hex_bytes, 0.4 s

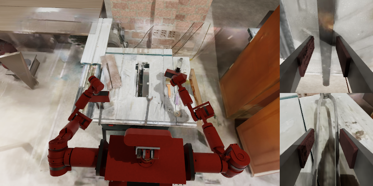R 327 1125 825, 31 57 76, 93 0 -37, 36. L -281 1142 498, -1 98 -18, 100 0 -1, 31. Camera 1156, 1 88 48, 100 -1 0

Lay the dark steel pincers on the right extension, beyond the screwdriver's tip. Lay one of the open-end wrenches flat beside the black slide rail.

7778048907F582880B73A8027FB7FF800800800AA8
